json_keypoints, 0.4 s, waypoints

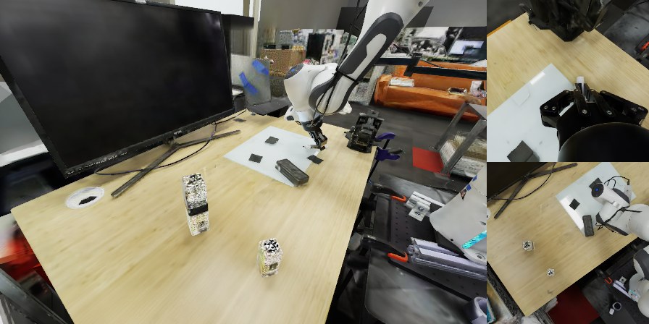R 427 -196 39, -38 -40 -84, -70 71 -3, 17. Camera 316 594 424, 44 -71 -56, -83 -55 5
{"arm": {"points": [471.7, -147.6, 138.9, 439.7, -208.9, 39.1, 413.4, -182.1, 38.1]}}

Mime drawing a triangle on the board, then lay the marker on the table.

{"arm": {"points": [530.4, -215.7, 137.7, 492.2, -273.9, 39.5, 477.3, -260.5, 39.4]}}
